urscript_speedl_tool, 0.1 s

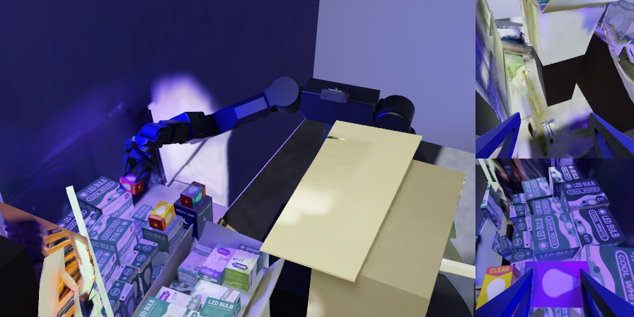R -350 1082 1464, -40 59 -70, -87 0 49, 48. L 316 1255 1494, -65 45 -61, -68 1 73, 74. Base. Camera 1427, 0 56 83, 100 0 0

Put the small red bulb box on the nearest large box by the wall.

speedl(in_tool([-0.003, 0.130, -0.016, -0.11, -0.01, 0.15]), a=5) # right
rq_move(148) # right
speedl(in_tool([0.000, 0.000, 0.000, 0.00, 0.00, 0.00]), a=5) # left
rq_move(63) # left
set_base([0.000, 0.000, 0.00])
